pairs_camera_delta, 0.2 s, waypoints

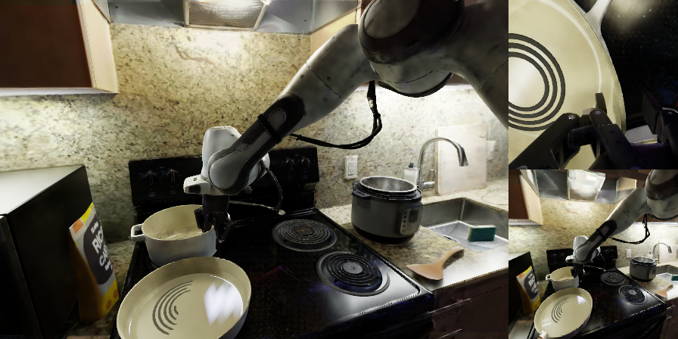R -124 218 747, -11 95 31, 85 25 -47, 40. Camera 534, -3 -97 -26

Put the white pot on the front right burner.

position x=-7 y=+10 z=+8 rotation rx=+2.0 ry=+0.4 rz=+0.6 grip=-4
